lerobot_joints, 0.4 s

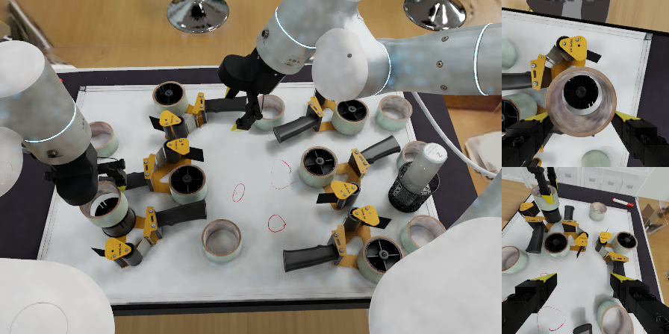R joints -111 49 -20 105 -52 54 20, 728 12 175, -1 47 -88, 99 15 7, 86. L joints 124 77 36 122 75 54 56, 564 288 125, 3 -3 -100, -16 99 -3, 83. Camera 156 -15 894, 51 -1 -86, -2 -100 0
{"right_j1.pos": -110.8, "right_j2.pos": 49.0, "right_j3.pos": -19.8, "right_j4.pos": 105.1, "right_j5.pos": -52.2, "right_j6.pos": 54.2, "right_j7.pos": 19.8, "right_grip.pos": 99, "left_j1.pos": 123.9, "left_j2.pos": 77.3, "left_j3.pos": 35.7, "left_j4.pos": 121.8, "left_j5.pos": 74.6, "left_j6.pos": 54.3, "left_j7.pos": 55.7, "left_grip.pos": 96}

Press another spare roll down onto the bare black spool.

{"right_j1.pos": -110.8, "right_j2.pos": 49.0, "right_j3.pos": -19.8, "right_j4.pos": 105.1, "right_j5.pos": -52.2, "right_j6.pos": 54.2, "right_j7.pos": 19.8, "right_grip.pos": 100, "left_j1.pos": 122.4, "left_j2.pos": 74.7, "left_j3.pos": 37.3, "left_j4.pos": 120.6, "left_j5.pos": 76.6, "left_j6.pos": 55.7, "left_j7.pos": 53.7, "left_grip.pos": 55}
